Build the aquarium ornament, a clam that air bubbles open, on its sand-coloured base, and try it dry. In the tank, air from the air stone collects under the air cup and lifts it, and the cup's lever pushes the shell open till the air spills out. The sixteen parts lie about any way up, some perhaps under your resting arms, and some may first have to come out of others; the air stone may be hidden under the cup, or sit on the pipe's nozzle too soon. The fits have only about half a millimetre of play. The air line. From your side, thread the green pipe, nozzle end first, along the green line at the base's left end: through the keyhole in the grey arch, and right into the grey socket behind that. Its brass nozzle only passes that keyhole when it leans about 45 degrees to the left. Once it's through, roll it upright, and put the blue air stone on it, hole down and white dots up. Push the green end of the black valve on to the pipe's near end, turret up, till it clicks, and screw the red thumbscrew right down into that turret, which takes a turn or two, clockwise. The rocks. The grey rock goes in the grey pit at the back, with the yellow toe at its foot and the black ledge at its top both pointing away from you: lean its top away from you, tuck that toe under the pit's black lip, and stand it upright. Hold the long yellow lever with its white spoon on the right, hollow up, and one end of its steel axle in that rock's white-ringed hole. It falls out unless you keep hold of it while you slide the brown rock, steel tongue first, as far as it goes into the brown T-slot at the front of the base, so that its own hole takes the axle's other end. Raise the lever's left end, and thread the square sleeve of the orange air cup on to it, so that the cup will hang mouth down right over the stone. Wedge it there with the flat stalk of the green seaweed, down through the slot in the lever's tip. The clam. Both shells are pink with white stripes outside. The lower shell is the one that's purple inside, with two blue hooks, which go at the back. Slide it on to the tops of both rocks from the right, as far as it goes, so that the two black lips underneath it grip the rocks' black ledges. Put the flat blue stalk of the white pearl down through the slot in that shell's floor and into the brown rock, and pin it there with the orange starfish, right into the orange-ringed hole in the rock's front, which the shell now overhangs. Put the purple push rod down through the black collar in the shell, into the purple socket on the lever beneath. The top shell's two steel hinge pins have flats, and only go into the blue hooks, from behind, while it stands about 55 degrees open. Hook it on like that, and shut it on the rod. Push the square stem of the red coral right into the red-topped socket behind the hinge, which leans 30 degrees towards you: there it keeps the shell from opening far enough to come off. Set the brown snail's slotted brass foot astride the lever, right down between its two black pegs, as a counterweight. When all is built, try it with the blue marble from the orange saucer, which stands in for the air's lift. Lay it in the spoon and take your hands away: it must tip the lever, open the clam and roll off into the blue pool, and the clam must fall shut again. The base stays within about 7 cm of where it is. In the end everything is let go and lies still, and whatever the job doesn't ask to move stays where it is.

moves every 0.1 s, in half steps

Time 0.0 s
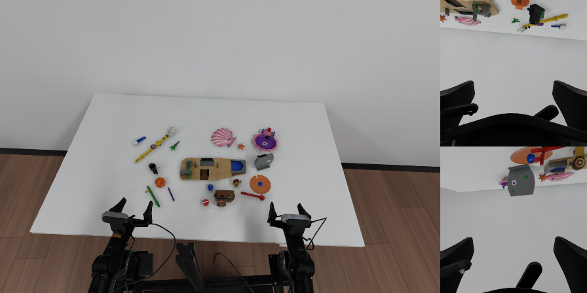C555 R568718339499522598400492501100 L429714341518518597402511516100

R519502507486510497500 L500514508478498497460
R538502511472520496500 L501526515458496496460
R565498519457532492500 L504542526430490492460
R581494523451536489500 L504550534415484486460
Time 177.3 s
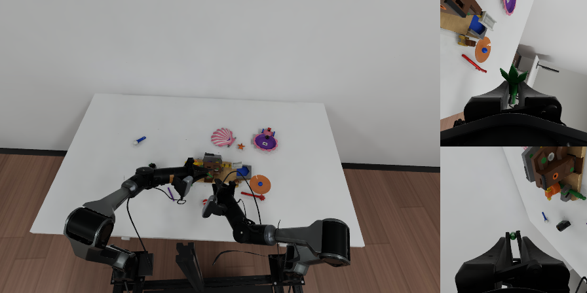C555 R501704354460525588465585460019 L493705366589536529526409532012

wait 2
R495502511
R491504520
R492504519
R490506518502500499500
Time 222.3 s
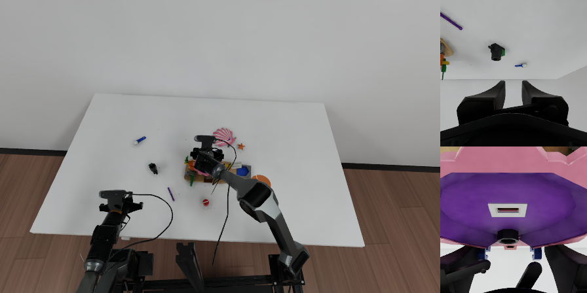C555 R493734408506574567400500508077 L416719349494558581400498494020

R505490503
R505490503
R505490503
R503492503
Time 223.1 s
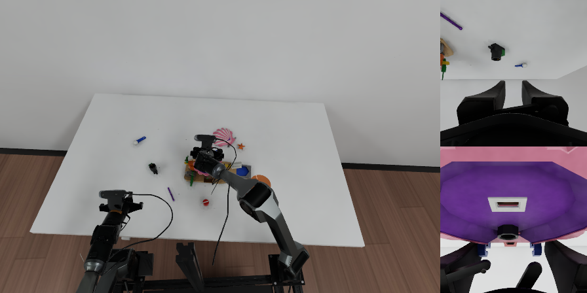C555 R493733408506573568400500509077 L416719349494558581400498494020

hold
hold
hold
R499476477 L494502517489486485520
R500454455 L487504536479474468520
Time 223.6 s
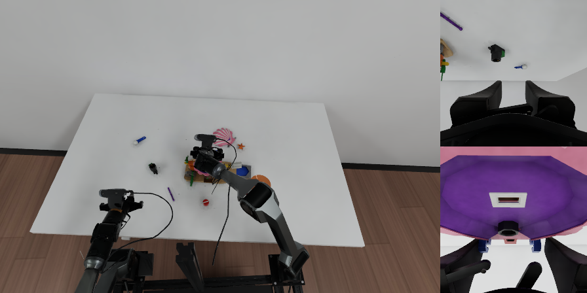C555 R493731407506573568400500509077 L416720351493561579400500491034

R540452433491494496500 L478510560467454449511
R580466422483486492500 L474518576463442438500
R618484417478484491500 L471526590463434432500
R634494419477482493500 L470530594466428428500
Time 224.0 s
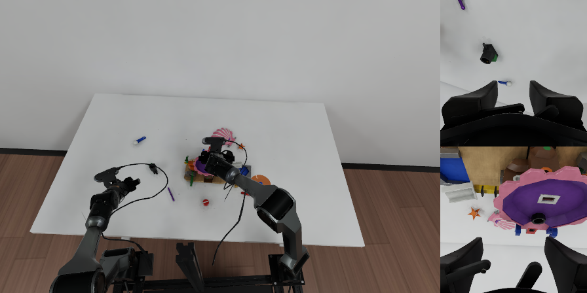C555 R506722394504577564400504501077 L412723364494578562412526459040

R635496417481484495500 L469532597470426427500
R631498414484484498500 L471534598474424428500
R629500413489488502500 L472532600477424431500
R629502413495490505500 L472534602479424431500
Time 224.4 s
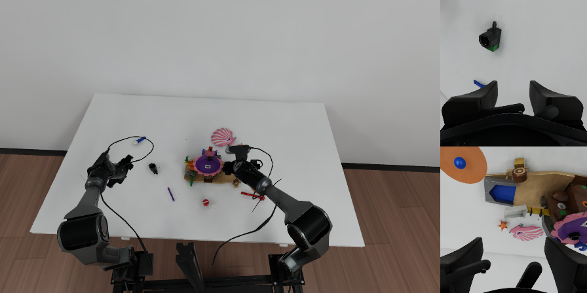C555 R526719381501581558400506494077 L407728379502587549445542428040

R629502413500496508500 L471534604481424432500
R631502414506500510500 L471534604483424432500
R628504417513508507500 L473534607485426435500
R628504419519512507500 L473536607485428435500
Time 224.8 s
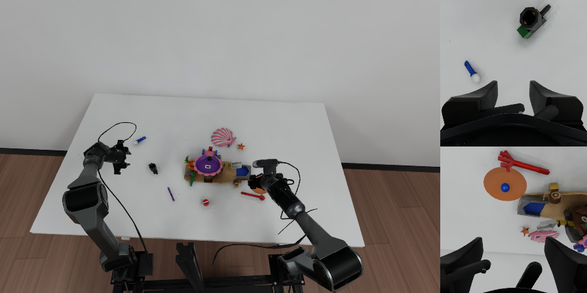C555 R552718365499579562400503495077 L402736400516589543502544410040

R627506423524520504500 L472536609485430433500
R625506423528526503500 L472536611487432431500
R617510429529534499500 L472536609489436434500
R613510432530538493500 L474538609489440434500
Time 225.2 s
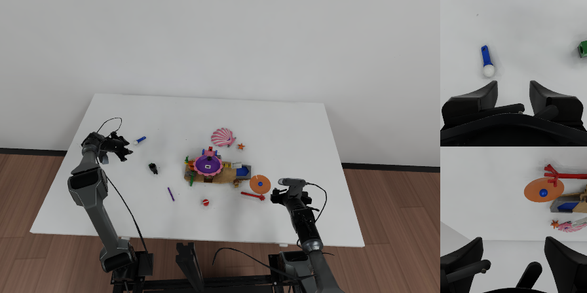C555 R573719351510568572401503512077 L397744420529584546549529417040

R598508443527538492500 L478534595492448439500
R588508451523536491500 L482532584492456445500
R552504471514522495500 L496534561497472462500
R523504489509512498500 L510538545499484477500
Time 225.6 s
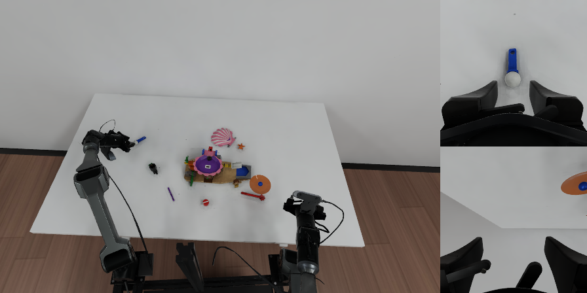C555 R586719343527558577405506529077 L394752434538577551571510431040

R506502499 L511524523500494490500
R501504502 L508508510499496494500
R501504502 L507492506
R499506504 L505486505
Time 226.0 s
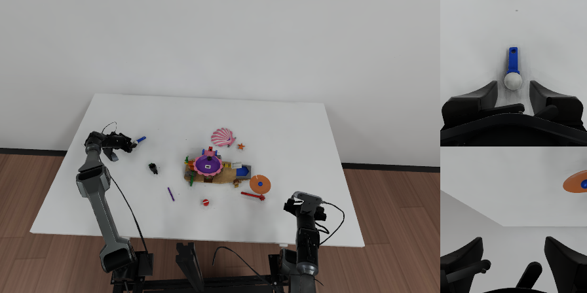C555 R586719343528557577405505531077 L395755435539577551573508432040

R500504502 L503488503
R500504502 L503490503
R500504500 L503490503
L503492503
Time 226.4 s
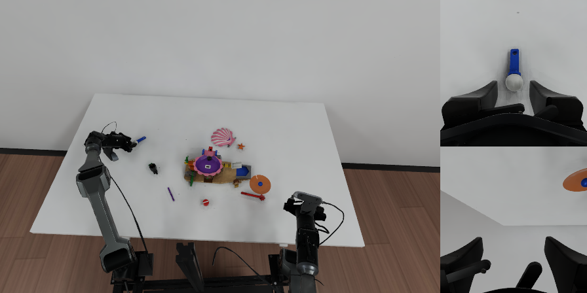C555 R586719344528556578405505531077 L395755436539576551573507432040

L502494500
L502494500
L500496500
hold
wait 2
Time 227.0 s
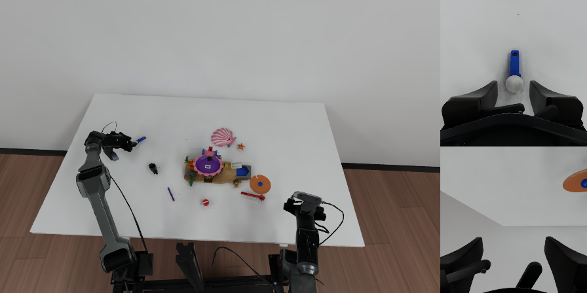C555 R586719344528557577405505531077 L395754436540576551574507433040

hold
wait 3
L503508503
L507516506
L505514505
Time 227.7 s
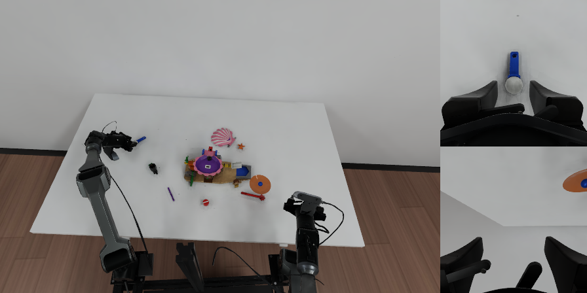C555 R586719344528557577405505531077 L396754436540576551573507432040

L506520508
L504524509
L504524509
L504524509
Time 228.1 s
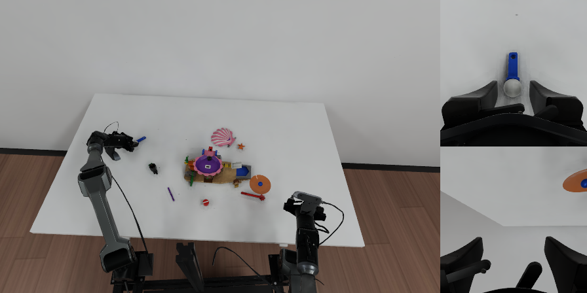C555 R586719344528557577405505531077 L397756437540576551573507432040

L504524509
L504524509
L503520507
L501516504
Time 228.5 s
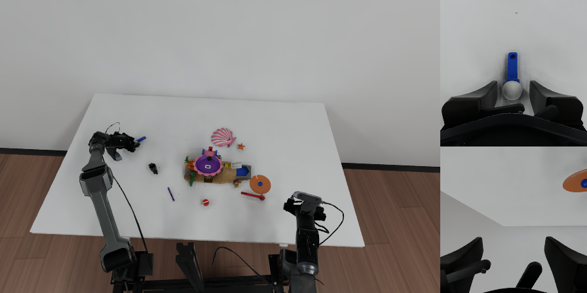C555 R586719344528557577405505531077 L398758438540576551573507432040

L499512504
L500510502
L500510502
L500510502
L500508502
L500506502
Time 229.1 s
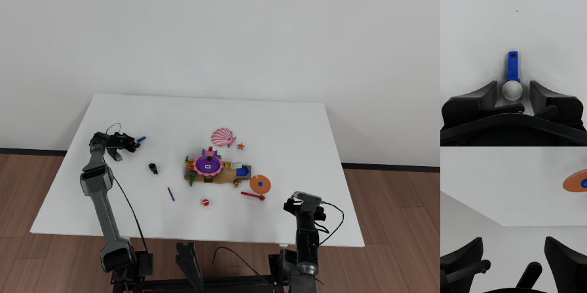C555 R586719344528557577405505531077 L398759438540576551573507432040

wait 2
L499504498
L497508497
L497508497
L497508497
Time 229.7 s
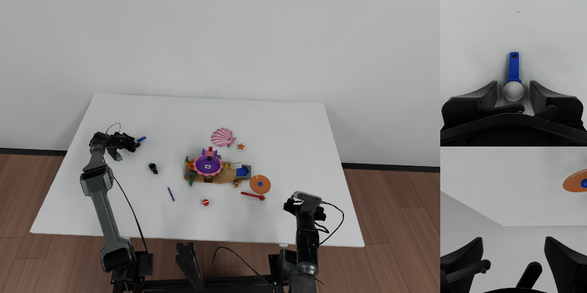C555 R586719344528557577405505531077 L398759439540576552573507433040

L497508497
L497508497
L499508496
L499508498
L497508495
L499508496
L499506496
L499506496
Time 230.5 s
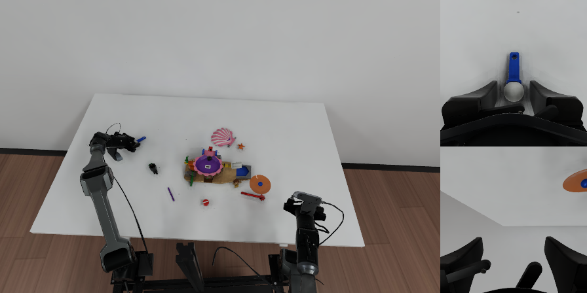C555 R586719344528557577405505531077 L398759439540576552573508432040

L499506498
L500506498
L500506498
L500506498
L500506498
L500504498
L500504498
L500504498
L500504498
L499502498500500500494
L497500497500500500494
L496500499500500500489
L498500500500500502489
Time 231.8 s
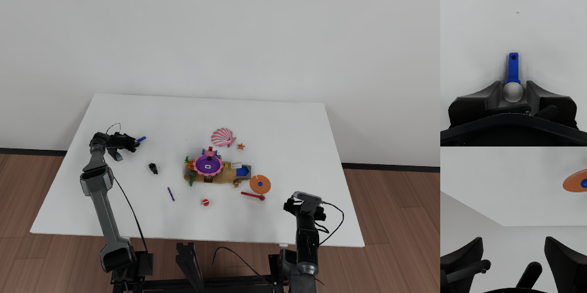C555 R586719344528557577405505531077 L398759439540575552573507433029

L496500499500500502489
L496500499500500502489
L496500499501500502489
L496500499501500502494
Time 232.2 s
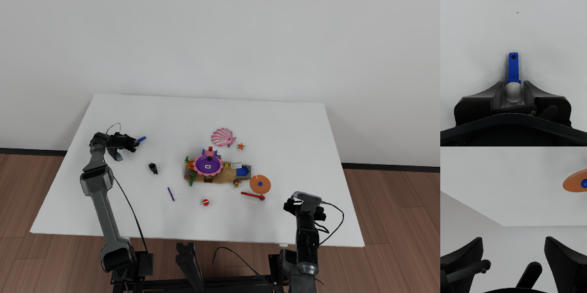C555 R586719344528557577405505531077 L398759439541575552573507433024

L496500499500500502494
L496500499500500502494
L498500500500500502505
L507468496499504504500
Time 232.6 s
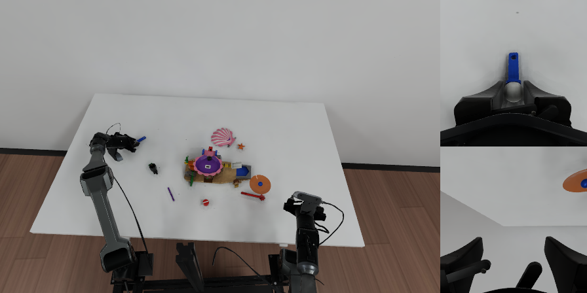C555 R586719344528557577405505531077 L398759438540575552573507432024

L518438494499506506500
L546410480503522521500
L572386474507534532500
L600370468513548542500
